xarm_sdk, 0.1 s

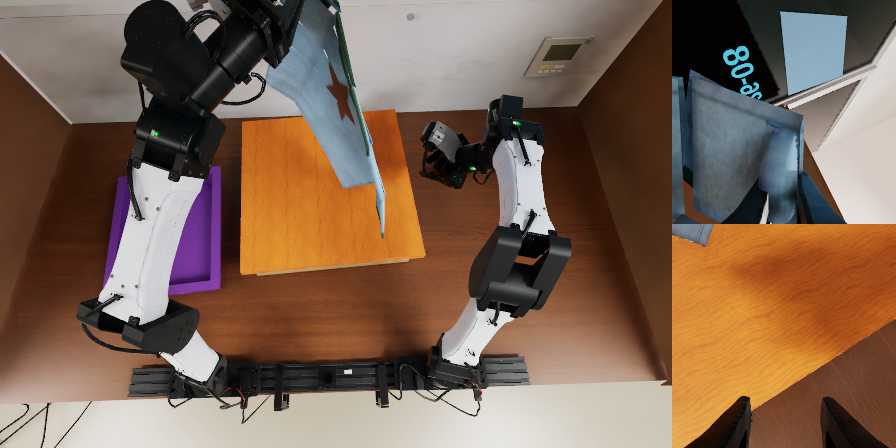R 424 -242 214, 34 58 -74, 88 -48 2, 35. L 418 5 640, 67 -69 27, -40 -3 92, 14. Camera -33 -29 918, 42 0 -91, -3 -100 -1
right.set_servo_cartesian([424.1, -241.6, 213.8, 178.3, -42.1, 62.4])
right.set_gripper_position(317)
left.set_servo_cartesian([417.8, 4.6, 640.3, 73.5, -17.0, 49.1])
left.set_gripper_position(122)

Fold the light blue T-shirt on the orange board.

right.set_servo_cartesian([438.3, -245.7, 218.8, 178.9, -44.1, 64.4])
right.set_gripper_position(316)
left.set_servo_cartesian([413.1, -1.0, 645.3, 72.9, -17.4, 51.4])
left.set_gripper_position(0)
